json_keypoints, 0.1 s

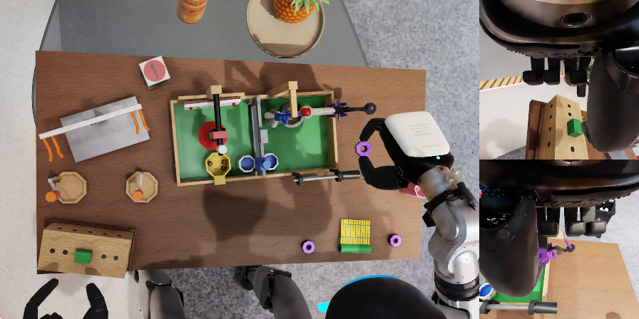R 309 -172 310, 1 7 -100, -100 -3 -1, 26, tips -30 -75 204, -28 -118 214, -11 -72 124, 12 -75 124, 33 -86 130. L 68 334 306, 70 -11 -71, 15 99 0, 46, tips 3 72 201, 4 135 209, 10 76 122, 32 81 120, 54 87 122. Camera 314 189 1016, -4 -18 -98, 3 -98 18
{"right": {"points": [308.1, -180.3, 429.8, 331.6, -171.7, 310.2, 285.8, -173.0, 309.9], "thumb": [-29.8, -75.0, 204.4], "index": [-27.9, -117.6, 214.0], "middle": [-11.0, -71.5, 124.2], "ring": [12.1, -75.4, 123.9], "little": [32.5, -85.6, 130.3]}, "left": {"points": [-15.9, 346.8, 391.0, 72.9, 366.6, 306.2, 63.3, 301.6, 306.3], "thumb": [3.3, 71.9, 201.4], "index": [4.4, 135.0, 209.2], "middle": [9.9, 76.1, 121.8], "ring": [32.2, 80.5, 120.1], "little": [53.6, 86.6, 121.6]}}

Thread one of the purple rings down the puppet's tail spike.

{"right": {"points": [344.1, -192.1, 433.1, 360.5, -191.2, 313.8, 340.5, -189.9, 312.8], "index": [-27.9, -117.5, 214.0], "ring": [12.1, -75.5, 123.8]}, "left": {"points": [-15.6, 346.9, 391.0, 73.7, 370.0, 306.2, 63.0, 298.4, 306.4], "thumb": [3.3, 72.0, 201.4], "index": [4.4, 134.3, 209.0]}}
